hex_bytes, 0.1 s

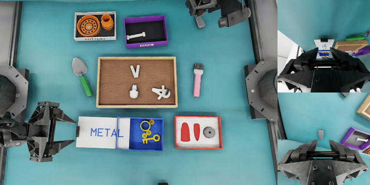R 218 595 395, 0 100 3, -93 1 -36, 46. L -206 586 1, 50 87 -3, 4 1 100, 47. Camera 673, 0 98 20, 100 0 0

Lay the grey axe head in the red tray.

7EB7F9819802803816487800800800800800800417
